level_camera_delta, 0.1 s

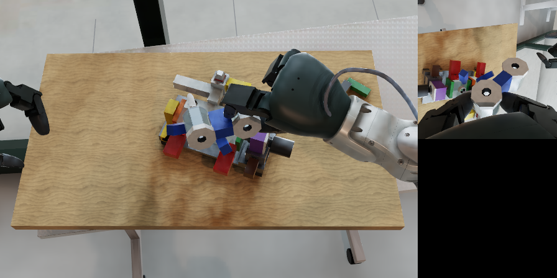R 27 494 285, -63 77 15, -77 -64 7, 30, tips -26 59 124, -25 97 121, -53 37 50. L -256 556 284, 58 73 -35, 37 14 92, 47, tips 21 51 121, 23 107 118, 49 35 46. Camera 803, -3 89 46, 100 3 0

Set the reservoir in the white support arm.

R496500511475510503470t500499500i500501500m500500500 L500499498500500501506t500501500i500500500m500500500
